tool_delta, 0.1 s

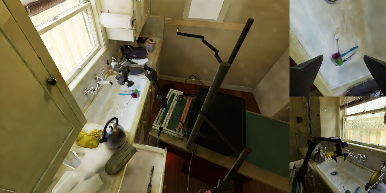R -198 924 1007, -12 99 9, -83 -15 53, 86. Camera 1250, 0 73 68, 100 0 0

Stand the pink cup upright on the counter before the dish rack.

R450516581515485482499
